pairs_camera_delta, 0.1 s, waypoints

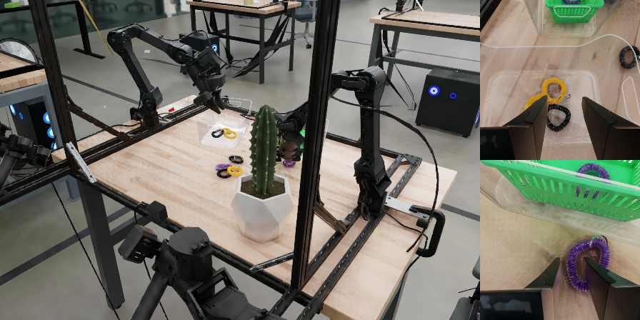R 156 5 1360, 0 43 90, 100 -2 1, 23. L -77 -195 1492, 54 80 26, -29 46 -84, 33. Camera 695, 0 -87 -50

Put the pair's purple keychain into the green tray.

R: position x=+1 y=+2 z=+3 rotation rx=+0.1 ry=+0.0 rz=+0.0 grip=-6 | L: position x=+0 y=+0 z=+0 rotation rx=+0.0 ry=+0.0 rz=+0.1 grip=+1
